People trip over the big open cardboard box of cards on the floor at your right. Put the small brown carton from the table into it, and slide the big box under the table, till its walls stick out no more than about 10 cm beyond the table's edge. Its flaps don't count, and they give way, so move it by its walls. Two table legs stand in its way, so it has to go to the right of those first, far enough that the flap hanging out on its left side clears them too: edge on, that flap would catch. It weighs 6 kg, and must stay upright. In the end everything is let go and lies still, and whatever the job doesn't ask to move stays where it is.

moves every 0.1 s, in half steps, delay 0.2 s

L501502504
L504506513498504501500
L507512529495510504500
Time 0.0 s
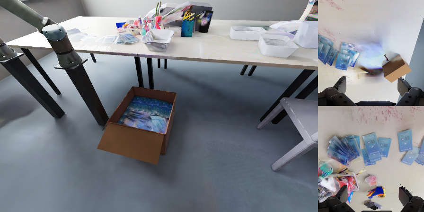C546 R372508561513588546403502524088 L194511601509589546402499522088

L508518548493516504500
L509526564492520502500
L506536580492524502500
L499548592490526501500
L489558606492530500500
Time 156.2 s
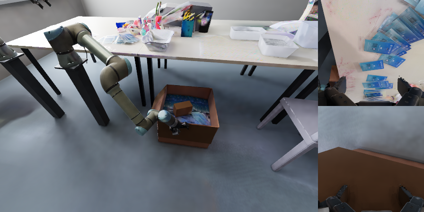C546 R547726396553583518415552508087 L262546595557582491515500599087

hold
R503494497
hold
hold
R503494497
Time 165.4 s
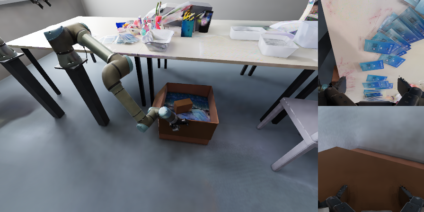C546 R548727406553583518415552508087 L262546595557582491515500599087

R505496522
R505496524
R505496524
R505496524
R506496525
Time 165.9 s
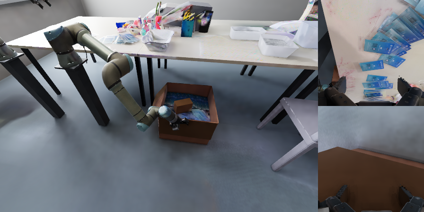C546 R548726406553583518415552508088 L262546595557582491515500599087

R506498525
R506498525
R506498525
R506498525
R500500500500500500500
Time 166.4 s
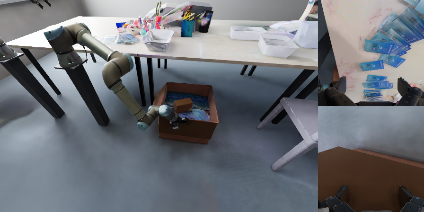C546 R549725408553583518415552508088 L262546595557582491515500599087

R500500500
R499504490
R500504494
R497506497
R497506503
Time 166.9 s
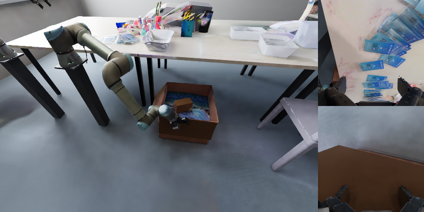C546 R549725407553583518415553508087 L262546595557582491515500599087

R497504503
hold
R497504503
hold
hold
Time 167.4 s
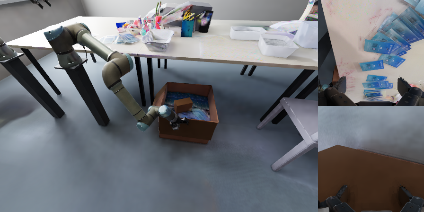C546 R548726407553583518415552508087 L262546595557582491515500599087

R501512498
R505524496
R505534496502498499500
R503536497
R501528498
R499516504
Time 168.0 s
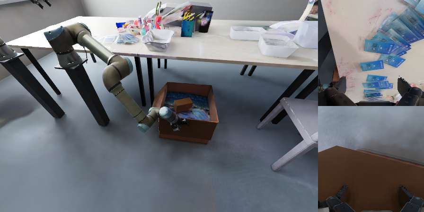C546 R549729406553583518415553507087 L262546595557582491515500599087

R499506511
R500500513
R505494509
R505492509
R504494511
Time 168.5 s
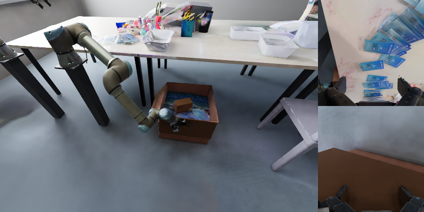C546 R549732407553583519415552508087 L262546595557582491515500599087

R504494513
R505494515
R505494517
R506494519
R506494521
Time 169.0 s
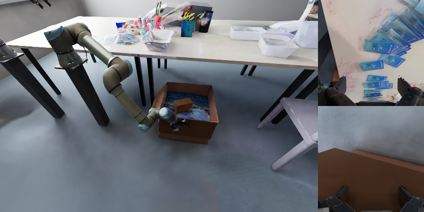C546 R549731407553583518415552508087 L262546595557582491515500599087

R507494523
R507494523
R507496523
R505496524
R505496524
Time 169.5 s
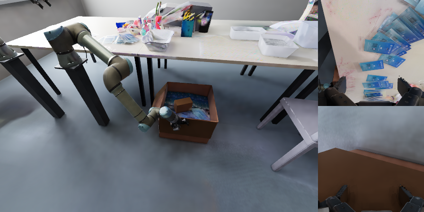C546 R550730409553583518415552508088 L262546595557582491515500599087

R506496525
R500500500500500500500
R500500500
R498506488
R495508491
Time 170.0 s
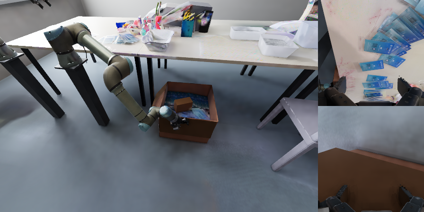C546 R550730410553583518415553508087 L262546595557582491515500599087

R496506493
R498504501
hold
hold
hold
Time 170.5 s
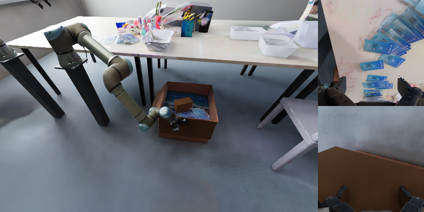C546 R550730408553583518415553508087 L262546595557582491515500599087

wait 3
R500500506500498500500
R501498510501496502500
R502496512
R507488508
R507488508
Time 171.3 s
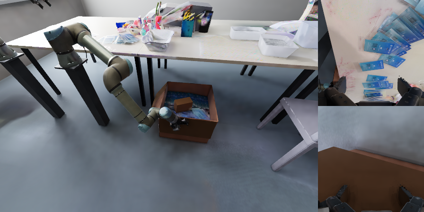C546 R549731409552583519415552507087 L262546595557582491515500599087

R507490510
R508490512
R509490514
R510490518
R510490520
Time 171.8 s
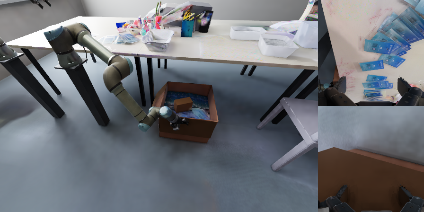C546 R549731410552584518415551507087 L262546595557582491515500599087

R511490522
R509490522
R509490522
R509490522
R509490522
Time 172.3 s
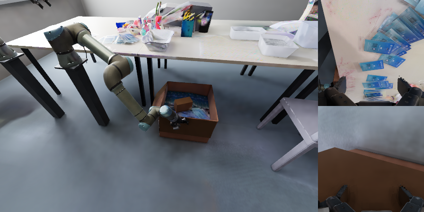C546 R549730411552584518415551508087 L262546595557582491515500599087

R509492522
R510492524
R510492524
R510490524
R509492522
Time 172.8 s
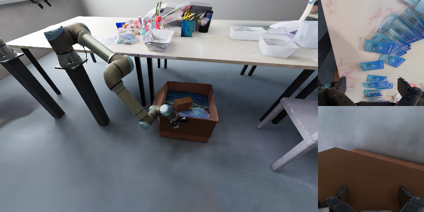C546 R550729412552583518415552508087 L262546595557582491515500599087

R509492522
R509492522
R508490525
R508490525
R510492524
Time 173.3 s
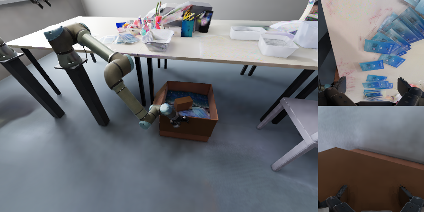C546 R550728414552584518415551508087 L262546595557582491515500599087

R510492524
R510492524
R508492525
R508492525
R508492525
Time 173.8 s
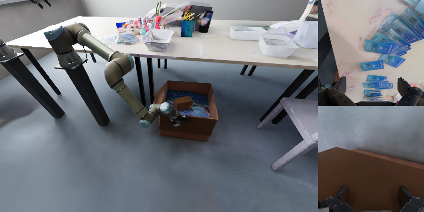C546 R551727416552583518415552508087 L262546595557582491515500599087

R500500500500500500500
R500500500
R502502493
R503500497
R501502496
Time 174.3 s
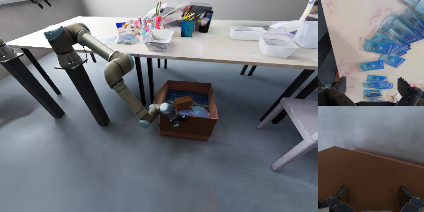C546 R550728415552584518414551508087 L262546595557582491515500599087

hold
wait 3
R504510499
R507522496499498498500
R509532495
R507528496
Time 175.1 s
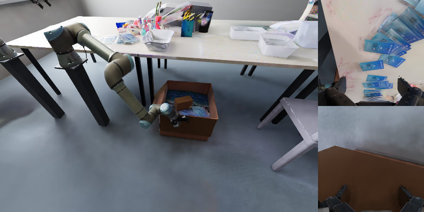C546 R550729415552583518415552508087 L262546595557582491515500599087

R504516505
R501504510
R502498512
R507490510
R507490510
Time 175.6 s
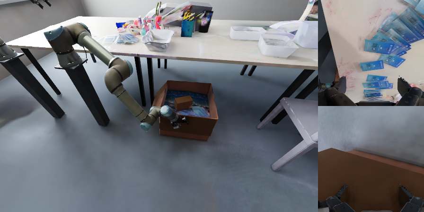C546 R551734415552583519415552507087 L262546595557582491515500599087

R508490512
R507490515
R507490517
R508490519
R508492520
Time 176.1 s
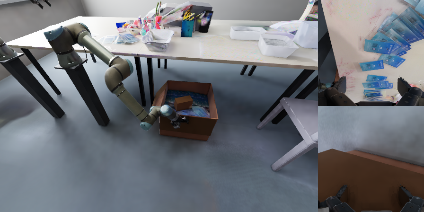C546 R551733415552583518415552508087 L262546595557582491515500599087

R509492522
R510492524
R510492524
R508492525
R508492525
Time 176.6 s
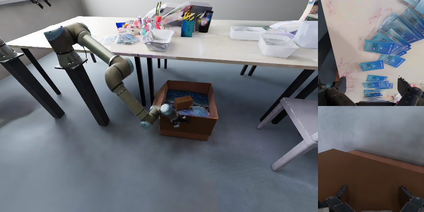C546 R551732416552583517415552507088 L262546595557582491515500599087

R500500500500500500500
R500500500
R496506489
R498506492
R498504492
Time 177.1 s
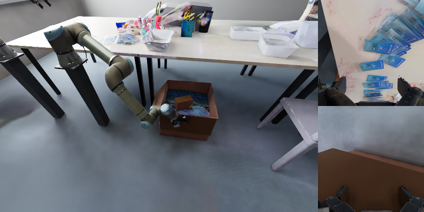C546 R551733417552583518415552508087 L262546595557582491515500599087

hold
hold
R504496499
R504496499
R504496499
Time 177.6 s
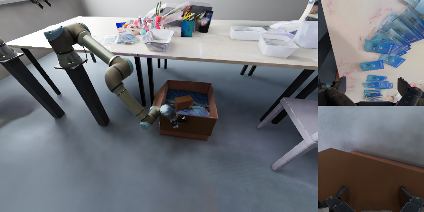C546 R550734416552584518415552508087 L262546595557582491515500599087

hold
R500500506
R502498512501498498500
R502494512
R505492511
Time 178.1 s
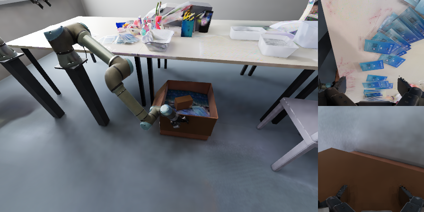C546 R551733416552583518415552508087 L262546595557582491515500599087

R504494507
R505494509
R505494511
R506492513
R505494515
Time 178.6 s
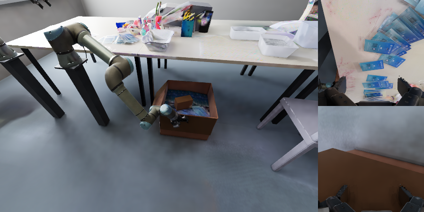C546 R551733417553583518415552507087 L262546595557582491515500599087

R506492519
R506494521
R507494523
R507494523
R507494523
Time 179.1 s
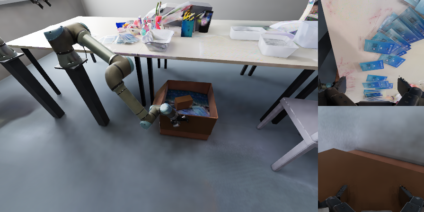C546 R551732418553583518415553508088 L262546595557582491515500599087

R507494523
R507494523
R505494524
R505494524
R505494524
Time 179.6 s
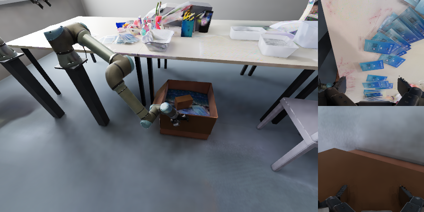C546 R551731419553583518415552508088 L262546595557582491515500599087

R507494523
R507494523
R507494523
R506494525
R506494525
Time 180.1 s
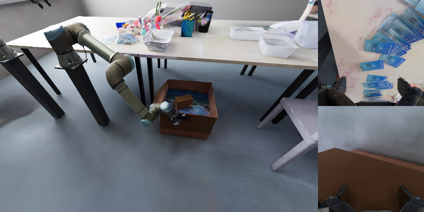C546 R551730421553583518415552508088 L262546595557582491515500599087

R506494525
R507494523
R507496523
R507496523
R506496525
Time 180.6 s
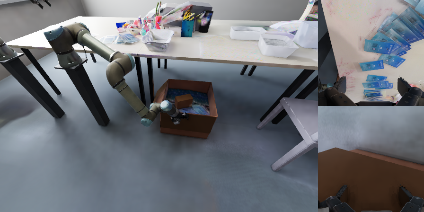C546 R552729423553583518415552508088 L262546595557582491515500599087

R506494525
R506494525
R506494525
R506494525
R505494524
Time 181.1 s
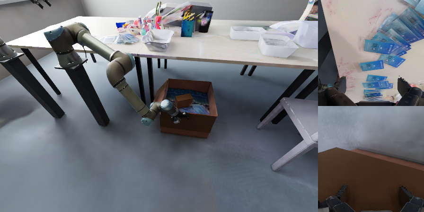C546 R552729424553583518415552508088 L262546595557582491515500599087

R506494525
R506496525
R500500500500500500500
R500500500
R496504489
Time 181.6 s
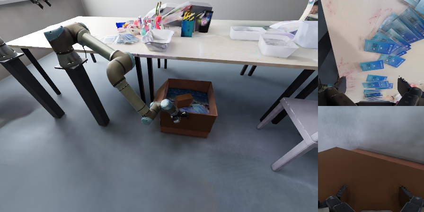C546 R552728425553583518415552508087 L262546595557582491515500599087

R498506492
R498506494
hold
hold
hold
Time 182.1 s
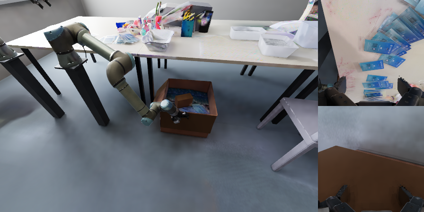C546 R552729424553583518415553508087 L262546595557582491515500599087

R500514500
R503526497
R505534496500498500500
R505534496
R503528495500496500500
R501514502
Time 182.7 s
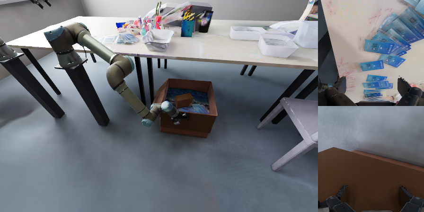C546 R553733424553583518415552508087 L262546595557582491515500599087

R500504508
R502496512
R507490508
R505492509
R505492511
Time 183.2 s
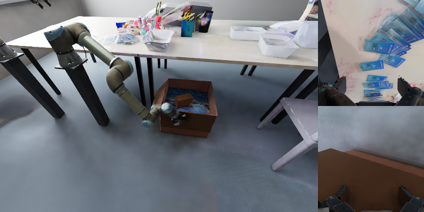C546 R553736424552583519415552507087 L262546595557582491515500599087

R507492515
R507490517
R508492519
R508490520
R507492523
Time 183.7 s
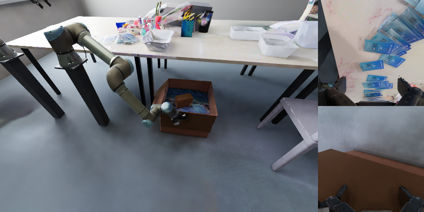C546 R553735424552583518415552507087 L262546595557582491515500599087

R507490523
R507492523
R507492523
R507492523
R507492523
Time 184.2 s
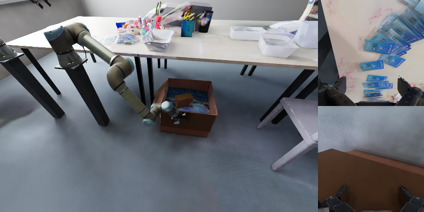C546 R553734426553583518415552507087 L262546595557582491515500599087

R509492522
R509492522
R507492523
R507492523
R507492523
